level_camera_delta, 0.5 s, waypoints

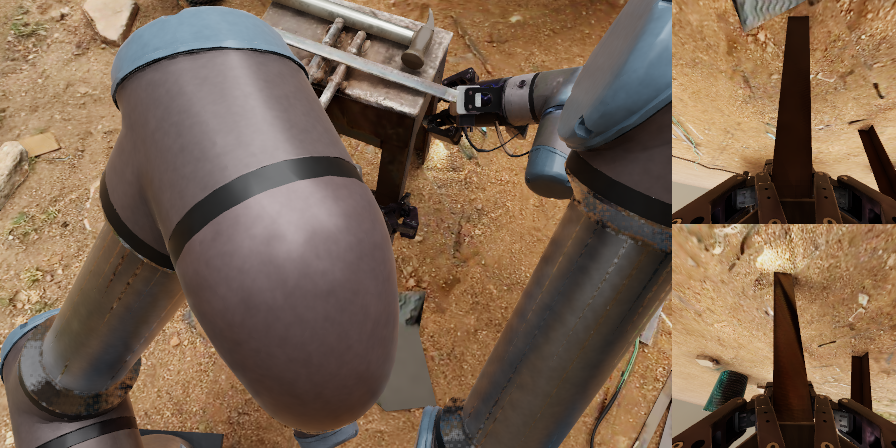R 142 739 549, -72 59 36, -33 15 -93, 41. L 78 731 370, 41 59 70, -90 12 43, 40. Camera 529, -2 92 40, 100 2 0

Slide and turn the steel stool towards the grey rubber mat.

R510496505501500499459 L506498500500501499460
